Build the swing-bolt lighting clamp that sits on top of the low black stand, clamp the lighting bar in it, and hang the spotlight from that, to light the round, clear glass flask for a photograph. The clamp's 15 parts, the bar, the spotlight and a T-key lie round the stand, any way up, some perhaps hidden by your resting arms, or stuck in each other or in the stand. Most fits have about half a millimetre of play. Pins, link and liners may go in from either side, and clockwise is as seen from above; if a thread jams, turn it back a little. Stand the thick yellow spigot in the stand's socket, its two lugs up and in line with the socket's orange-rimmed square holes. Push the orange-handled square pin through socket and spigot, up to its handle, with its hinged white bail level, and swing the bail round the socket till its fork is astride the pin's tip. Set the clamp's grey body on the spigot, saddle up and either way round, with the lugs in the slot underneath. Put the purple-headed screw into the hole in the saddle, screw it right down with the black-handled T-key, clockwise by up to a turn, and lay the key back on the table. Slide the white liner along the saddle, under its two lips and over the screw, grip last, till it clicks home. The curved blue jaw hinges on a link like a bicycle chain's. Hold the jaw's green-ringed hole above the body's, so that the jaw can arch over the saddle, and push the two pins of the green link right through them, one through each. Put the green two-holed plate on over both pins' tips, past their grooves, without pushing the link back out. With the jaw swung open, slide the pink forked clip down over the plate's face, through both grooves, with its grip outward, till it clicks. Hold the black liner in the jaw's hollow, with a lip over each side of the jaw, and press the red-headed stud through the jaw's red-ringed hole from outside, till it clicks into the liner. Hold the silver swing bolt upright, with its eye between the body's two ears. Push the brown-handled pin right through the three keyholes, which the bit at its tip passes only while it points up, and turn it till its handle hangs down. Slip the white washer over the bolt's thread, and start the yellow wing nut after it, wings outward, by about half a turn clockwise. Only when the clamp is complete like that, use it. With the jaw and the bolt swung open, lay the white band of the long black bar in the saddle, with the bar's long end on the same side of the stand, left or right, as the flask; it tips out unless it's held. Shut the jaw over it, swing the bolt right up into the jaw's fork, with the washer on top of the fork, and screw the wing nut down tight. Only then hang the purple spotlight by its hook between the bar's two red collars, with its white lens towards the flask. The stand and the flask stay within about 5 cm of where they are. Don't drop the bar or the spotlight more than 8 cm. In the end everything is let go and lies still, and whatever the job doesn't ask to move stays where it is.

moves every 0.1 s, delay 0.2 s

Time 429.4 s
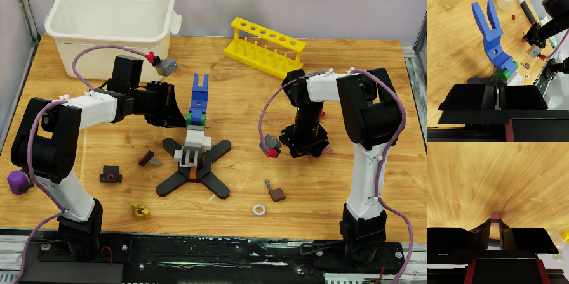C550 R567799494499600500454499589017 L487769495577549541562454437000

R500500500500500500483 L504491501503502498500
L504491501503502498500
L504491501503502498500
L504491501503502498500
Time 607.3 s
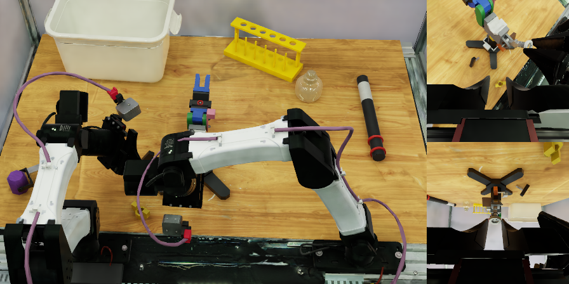C550 R491764456505582557400500509029 L462763460574554540559477422039

hold
hold
hold
hold
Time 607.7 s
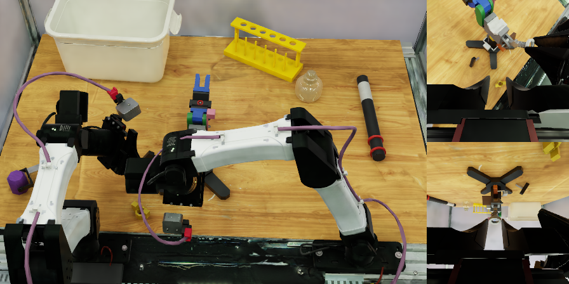C550 R491763456504582557400498509029 L462763460574554540559477422039

R500502501501500500490
R500503503
R501504504
R500503504
R500501504
R499500502
R499501502
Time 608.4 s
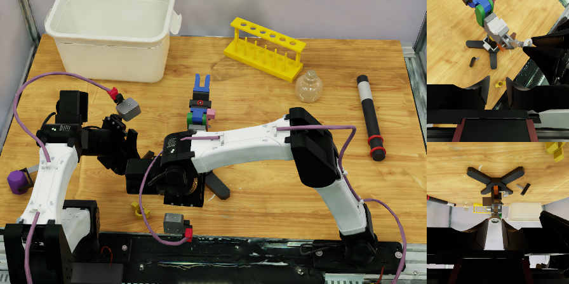C550 R491764457504582558400499509029 L462763460574554540559477422039

R499501500
R499502499
R500502498
R500502498
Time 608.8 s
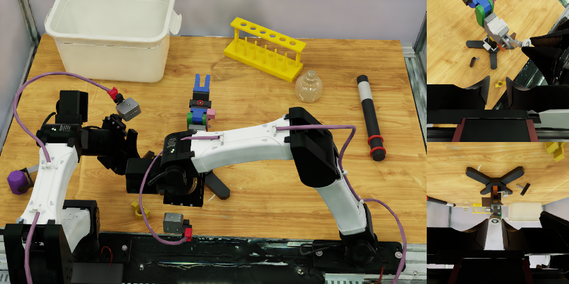C550 R491764457504581558400499509029 L462763460574554540559477422039

R500503498
R499502497
R499503497501500500490
R499503497502500500490
